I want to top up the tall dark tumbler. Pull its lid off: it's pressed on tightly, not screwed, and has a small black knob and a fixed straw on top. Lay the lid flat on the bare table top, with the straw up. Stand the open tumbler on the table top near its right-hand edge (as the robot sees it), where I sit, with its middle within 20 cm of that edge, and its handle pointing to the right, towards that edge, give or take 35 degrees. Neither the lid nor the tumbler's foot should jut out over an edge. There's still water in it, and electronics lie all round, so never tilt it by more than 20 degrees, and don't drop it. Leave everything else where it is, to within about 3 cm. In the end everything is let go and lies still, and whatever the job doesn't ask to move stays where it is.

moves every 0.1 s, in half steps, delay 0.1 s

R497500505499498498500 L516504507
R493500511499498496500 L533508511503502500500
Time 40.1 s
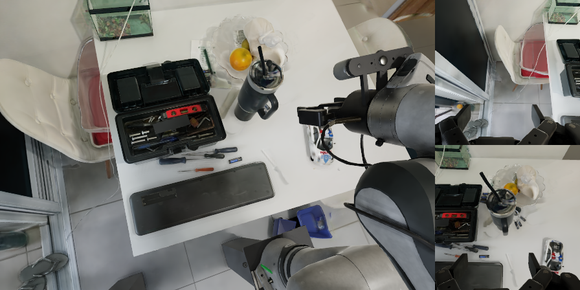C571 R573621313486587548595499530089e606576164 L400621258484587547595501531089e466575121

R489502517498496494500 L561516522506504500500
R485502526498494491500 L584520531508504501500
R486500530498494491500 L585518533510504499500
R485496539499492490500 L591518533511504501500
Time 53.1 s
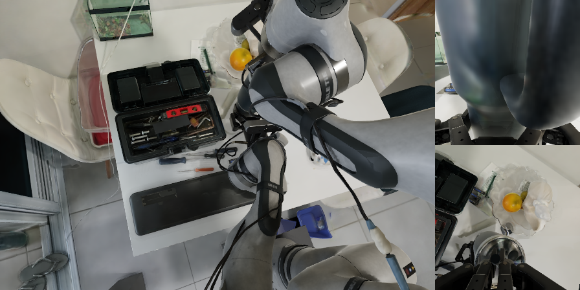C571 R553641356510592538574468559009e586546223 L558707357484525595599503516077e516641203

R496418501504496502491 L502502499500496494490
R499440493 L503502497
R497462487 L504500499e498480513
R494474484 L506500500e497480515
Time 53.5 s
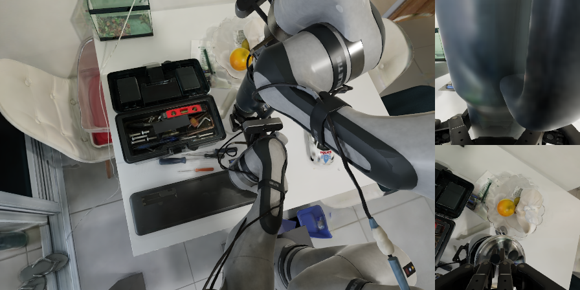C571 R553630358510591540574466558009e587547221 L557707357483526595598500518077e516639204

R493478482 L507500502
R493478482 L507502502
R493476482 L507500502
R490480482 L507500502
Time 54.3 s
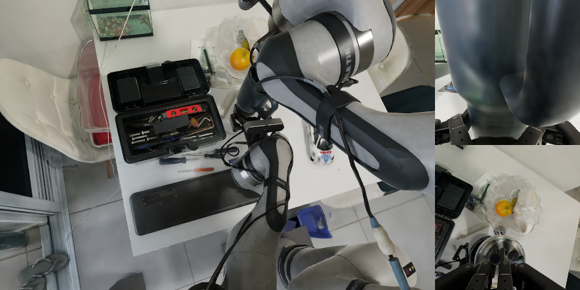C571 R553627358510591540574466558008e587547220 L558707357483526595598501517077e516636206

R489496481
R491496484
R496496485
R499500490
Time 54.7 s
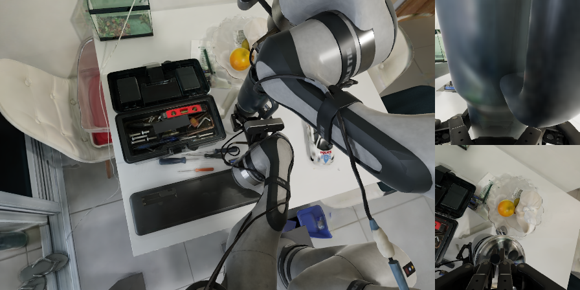C571 R552626356509591540574467559008e587547219 L559707357483526595598500517077e516636207

R502504493
R502506496
R502506499
hold
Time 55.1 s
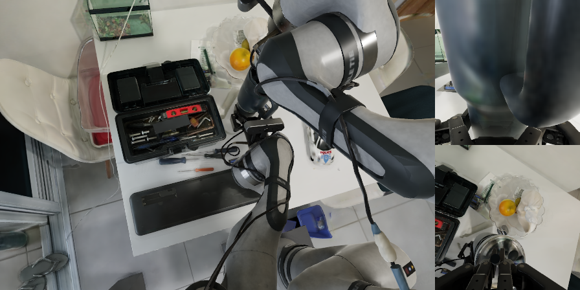C571 R552626355509592539573468560008e588547218 L559707357483526595598500517077e516636207

hold
R500498503
R498498504
R498498504
R498498504
R498498504
R500498503
hold
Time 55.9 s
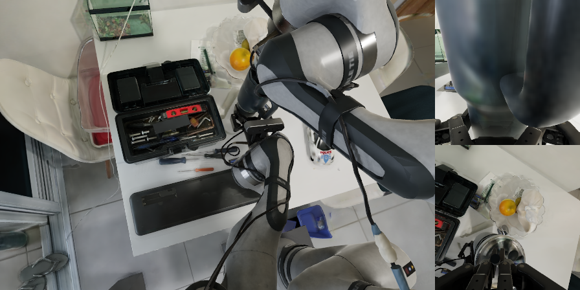C571 R552626355508592539573468560008e588547218 L559707357483526595598500517077e516636207

hold
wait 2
R518500509 L497500500498500501514
R536500514500504500492 L497500500498500501513
R562500526 L497500500500500500513
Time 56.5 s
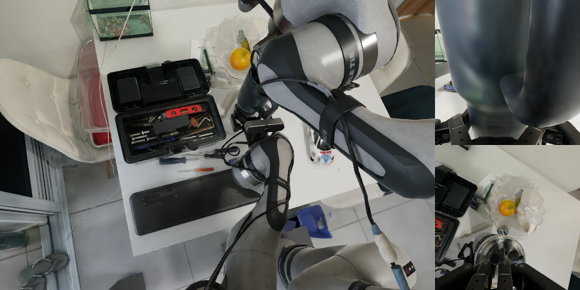C571 R554626356508591540574468559008e588547218 L558707357483526595598500517082e516636207

R581502534500506500492 L499500498500500500507
R582502535 Le500484506
R585502538500506500492 Le498482507
R583504542
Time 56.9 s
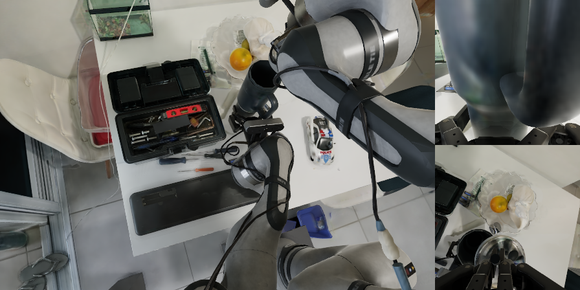C571 R566626359509591540576468556008e589547219 L558708357484526595599501516090e516635207

R583504545499504498492 L500496500
R587504550499506498492 L498496501
R588504554499506498492
R588504554499506498492
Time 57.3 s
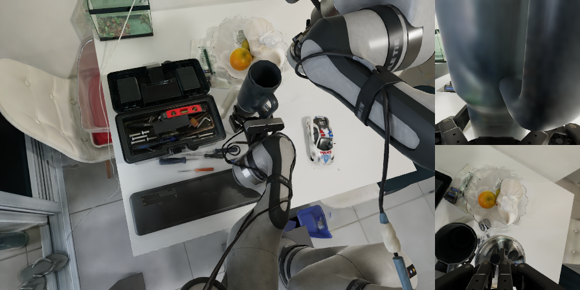C571 R579626364510591540578468554008e590547221 L558707357483526595599500517090e516633208

R589512556497506497492 Le496490508
R589518556497506497492 Le496488511
R586524556497506497492
R581538555499506498492 L506496492499504498500
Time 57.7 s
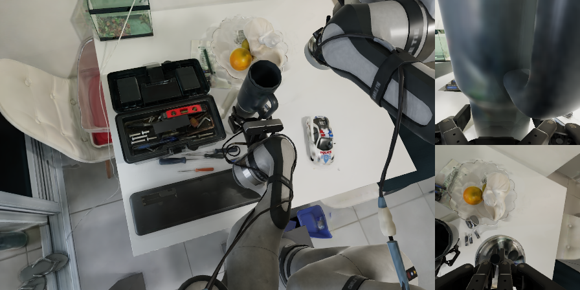C571 R592627369512591539580468551008e590547225 L558707356483526595598500517090e515632208

R556532544 L505496490
R531524534 L504500489
R511512525 L501504489
R501502520 L499506490
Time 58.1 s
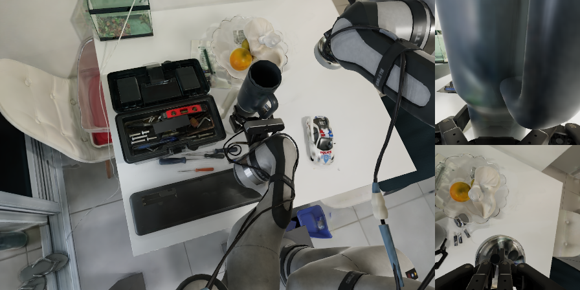C571 R599631372512591539581468549008e590547230 L559706357484525595599500517090e515631209

R500498516 L499506490
R500500513 L498504491
R499504508 L498502494
R501504504 L499498496
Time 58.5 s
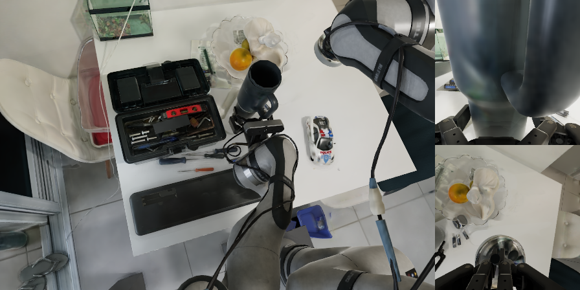C571 R599631374513591539580467550008e589547231 L559707355485526595599500516090e516631208

L500496500
L500494503
R502498496 L500494503
R500498494 L500496503
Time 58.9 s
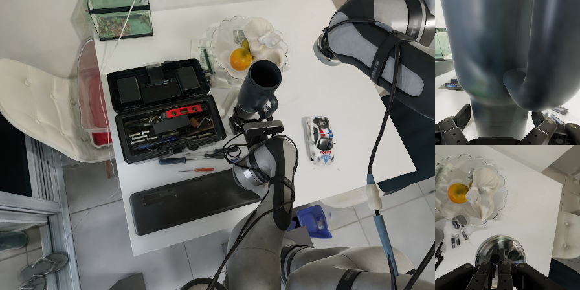C571 R599631375513591539580467550008e589547233 L558707355485526595599500516090e516631207

R499498496
R498500494
R499500496
R499498496
R499498496
R499498496
R499498496
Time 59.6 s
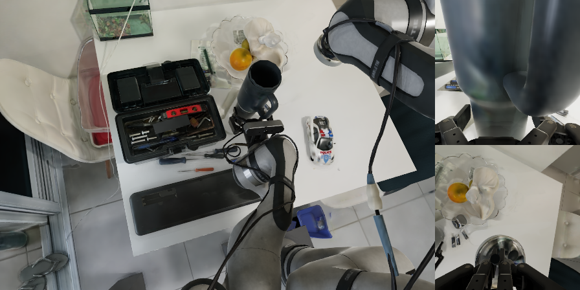C571 R599631375513591539580468550008e589547233 L559707355485526595599500516090e516632207

Le504528483
Le508554469
Le508580457
L502508499e504598452
L503512497502502506500e497606456
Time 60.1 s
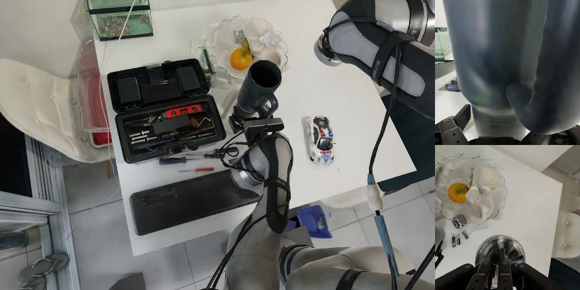C571 R599631375513591539580468550008e589547232 L558706355484527595598498517090e517638203

L503510500502504506500
L503504503
L501498504
L501490507
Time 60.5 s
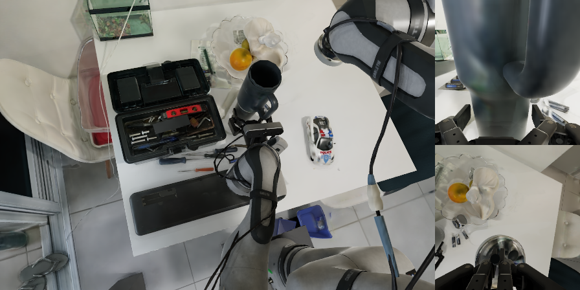C571 R599631375513591539580468550008e589547232 L558708355485524596599502515090e516648199

L501488504
L500494503
hold
L496506498
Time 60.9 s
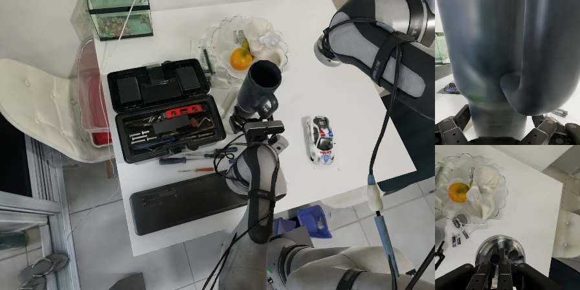C571 R599631374513591538580468550008e589547232 L559706356485524596599501515090e516648198

L496506498
L497506497
L499506498
L500506497
hold
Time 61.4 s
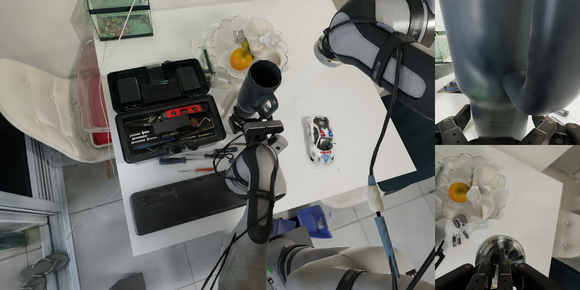C571 R599631374513591538580468550008e589547232 L559707355485525596599501515090e516648198

hold
hold
hold
hold
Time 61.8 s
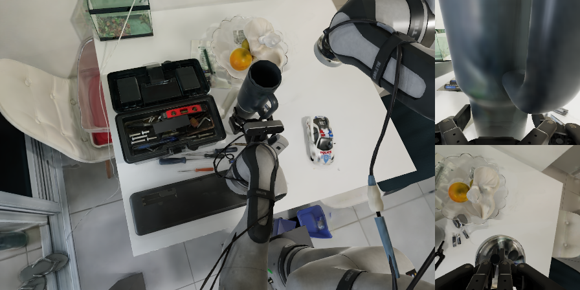C571 R599631374513591538580468550008e589547232 L559707355485526595599500515090e516648199

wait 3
R511512507500502500492
R523524512
R540546519500506500492
R556566529500508500492
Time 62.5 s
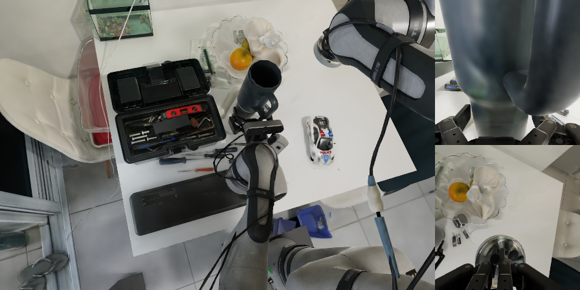C571 R600633374513591539581468549008e589547233 L558707355485526595599500516090e516647199

R554568530499508498492
R549580530499508498492
R539588527499506498492
R531588524500506500492
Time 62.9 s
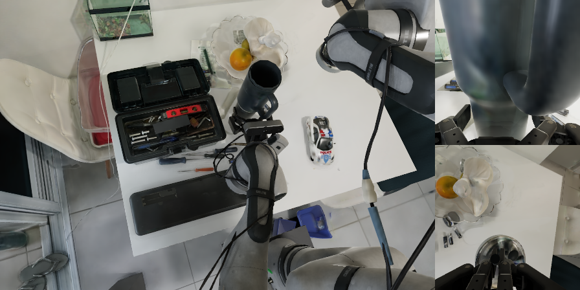C571 R607643377515591538582468547008e589548239 L558707355485526595599500516090e516647199

R524596519500508500492
R519600516500510500492
R514598514500510500492
R513600512500510500492
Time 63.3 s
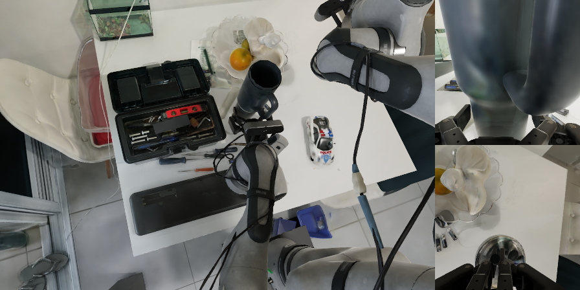C571 R608656377515592537584468544008e588550246 L558707355485526595599501515090e516647199

R513600512502510499492
R515596511502510499492
R516598510500508497492
R516602510500508497492
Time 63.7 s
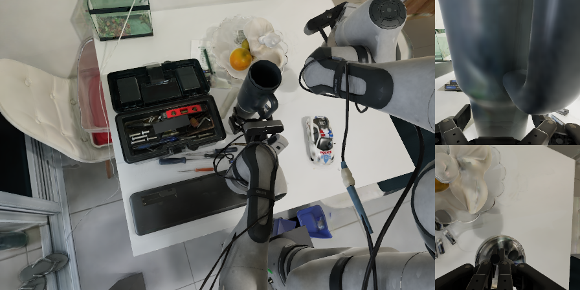C571 R608670377516592536586469541008e586552254 L558707355485526595599501515090e516647199

R516598510499508496492
R516600513500506494492
R516600513
R515590511
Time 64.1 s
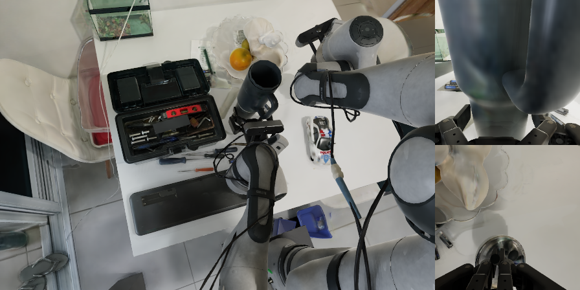C571 R608683377517592536587469538008e585556262 L559707355485526595599501515090e516647199

R513584512
R512572511
R513560512
R513544512
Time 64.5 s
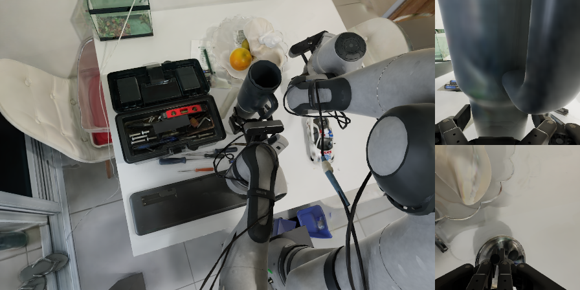C571 R608694377517592536587469538008e583560269 L559707355485526595599501515090e516647199

R514536514
R513530515
R514528517
R514528517
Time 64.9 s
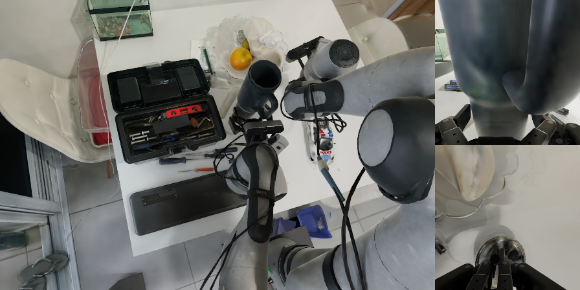C571 R608698377517592536587469538008e583562272 L559707355485526595599501515090e516647199

R514524517
R514524517
R514526517
R514524517
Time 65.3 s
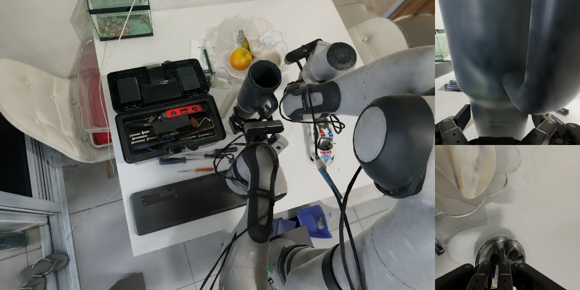C571 R608701377517592536587469538008e582564273 L558707355485526595599501516090e516647199

R514520517
R514516517
R514512517
R514508517
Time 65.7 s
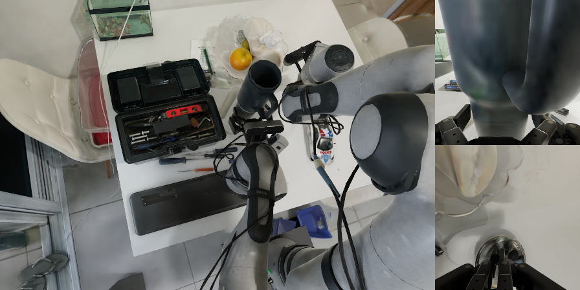C571 R608702377518592536587468538008e582565275 L558707355485526595599501516090e516647199

R513508515
R509506511
R505504506
hold
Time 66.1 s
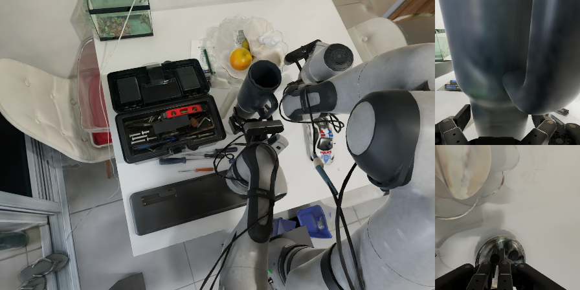C571 R610703379519591536586467538008e582566276 L558707355485526595599501516090e516647199

hold
hold
hold
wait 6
R497500497498500501532
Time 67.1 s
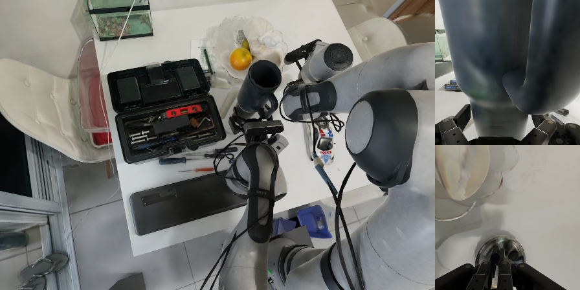C571 R610703379519591536586467538008e582566277 L558707355485526595599501515090e516648199

R497500497498500501532
R497500497498500501531
R496500498498498501522
R495500497498498501513
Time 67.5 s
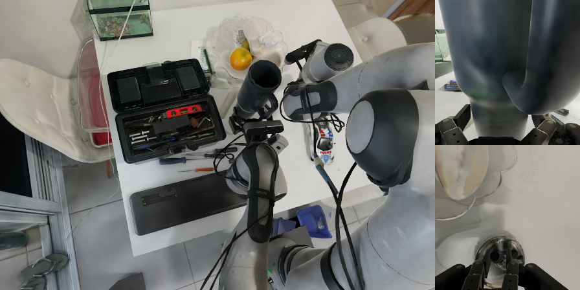C571 R610703379519591536587467538035e582566277 L559707355485526595599501515090e516648199

R496500498500498500505
hold
hold
hold
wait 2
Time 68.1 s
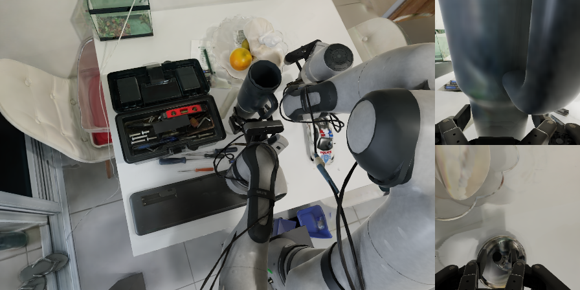C571 R610704379519591536587467538040e583566277 L559707355485526595599501515090e516648199

hold
hold
R496482493
R494466487
R488436476500502500509
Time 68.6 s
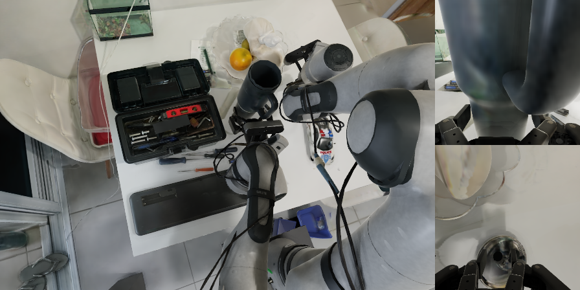C571 R609703379519591536586467539040e582565275 L559707355485526595599501515090e516648199

R483410465498504501509
R478386453492514506508
R472370445489524512500
R468360441487532516500
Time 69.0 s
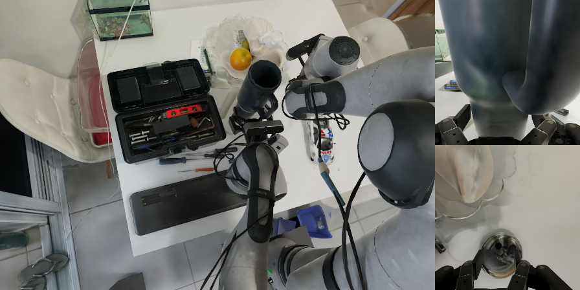C571 R607691376519592534587468537049e583559266 L559707355485526595599501515090e516648199

R467358439486536517500
R465362440486538520500
R464368442486540520500
R456372445484540521500
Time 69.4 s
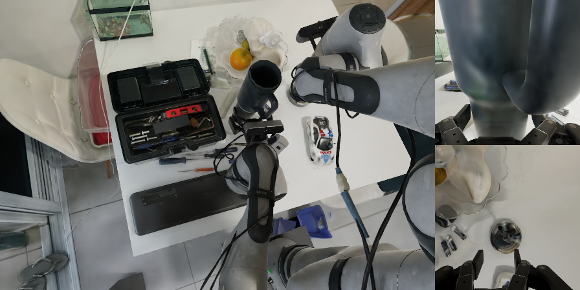C571 R603670368517595525594476525050e586551250 L559707355485526595599501515090e516648199

R447376450484542521500
R429388450482544523500
R412398451482546523500
R402422455481542521500
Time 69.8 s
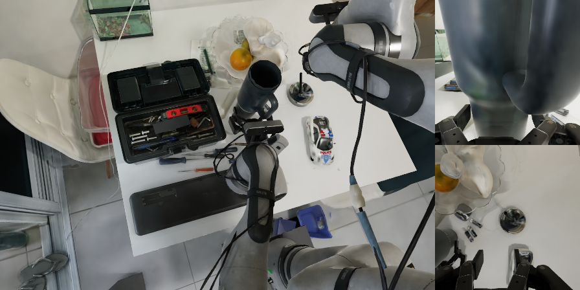C571 R597653360513598515599486508050e588548238 L559707355485526595599501515090e516648199

R398444460483540520500
R405462465484536519500
R416478472487530516500
R427488478488526513500
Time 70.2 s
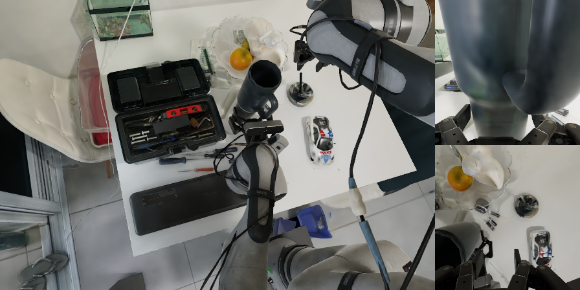C571 R584646354507600507600494493050e588547234 L559707355485526595599501515090e516648199

R438492482491522511500
R446492486491518511500
R451492489492516509500
R459490492494514508500
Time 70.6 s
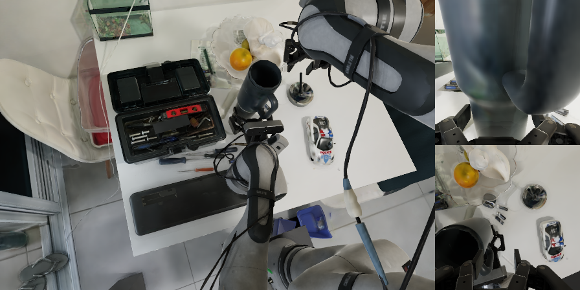C571 R578646352504600503599496486050e588547234 L559707355485526595599501515090e516648199

R464492494494512508500
R464492494494512508500
R462494493494512508500
R462494493494512508500
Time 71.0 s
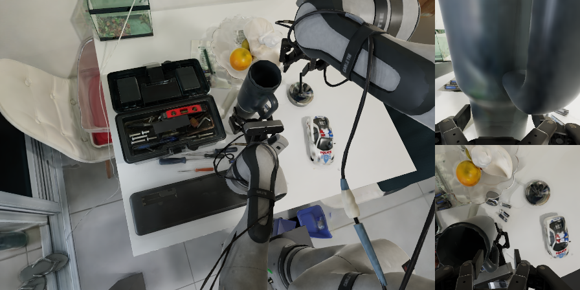C571 R575646351503600502598497483050e587547234 L559707355485526595599501515090e516648199

R464494494494510508500
R469494495494508505500
R473494496494508505500
R477492498495506504500
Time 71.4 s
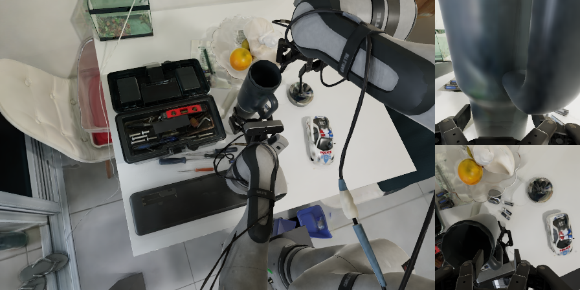C571 R573646350502600501598498481050e587547234 L559707355485526595599501515090e516648199

R479492500497506505500
R480492501497506505500
R480492501497506505500
R483494501495506504500
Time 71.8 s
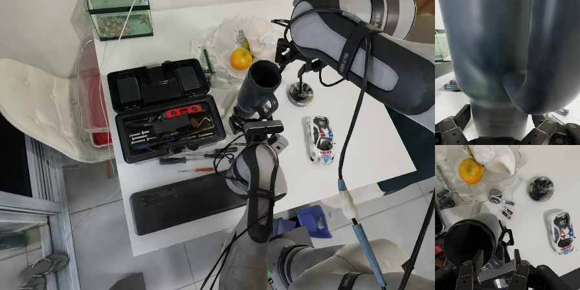C571 R572646350501600501598499480050e587547234 L559707355485526595599501515090e516648199

R488496502
R494500502
R498504504
R501506504
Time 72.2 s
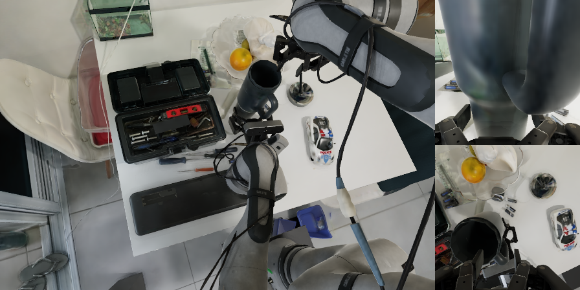C571 R570644350500600500598500478050e587547235 L559707355485526595599501515090e516648199

R503506503
R501504502
hold
hold
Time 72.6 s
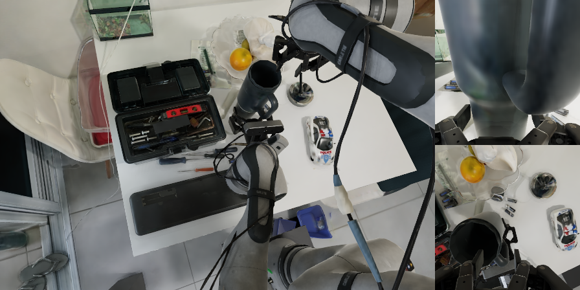C571 R570646350500600499598499478050e586547236 L559707355485526595599501515090e517648198

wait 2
R502512499 L501496486
R500528497 L502494472502502499500
R497548497 L508488444503508500500
R497562497 L509484427504512499500e521482419
R496560498 L504482431504512499500e519478424
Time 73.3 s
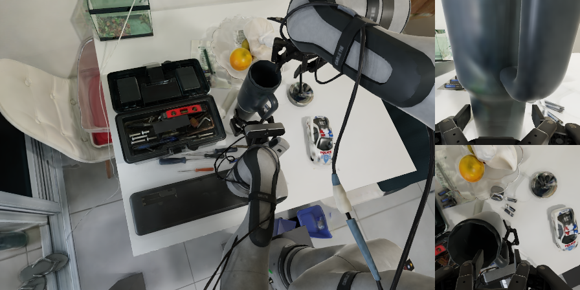C571 R570649350501600498598499478050e586548237 L561707351488525596599500513090e517647194

R499554498 L500480435503512500500
R499544498 L498480444500512500500
R500538500 L497480453497512500500
R500532500 L495482460497512500500
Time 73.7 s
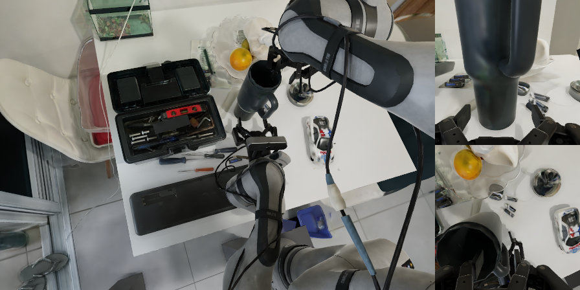C571 R570655350501600497598499478050e585548239 L563705343494522597600500507090e519647186

R500528500 L494484465497510500500
R500522500 L494488474498508501500e506478474
R500522500 L495490475500506500500e505478478
R500524500 L498492476499506498500
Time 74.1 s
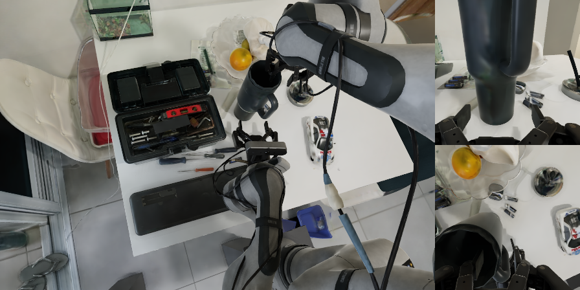C571 R570658350501600497597499478050e584548240 L563703339498521598600501502090e520647181

R502526499 L499492474496506498500
R502530499 L498490473497508500500
R502524499 L496492477496506501500
R502518499 L494492481e503482485
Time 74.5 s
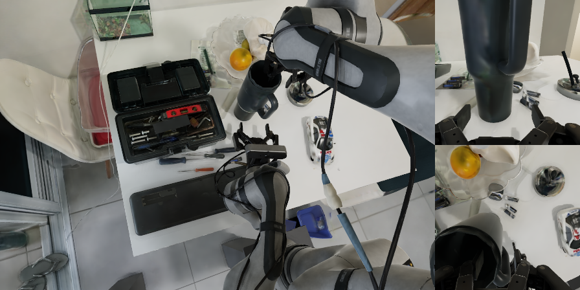C571 R570661350501600497597499478050e584548241 L564703337500521598600500500090e520646179

R502512499 L494496487
R502510499 L494498490
R502508499 L495498491
R503504497 L495496491
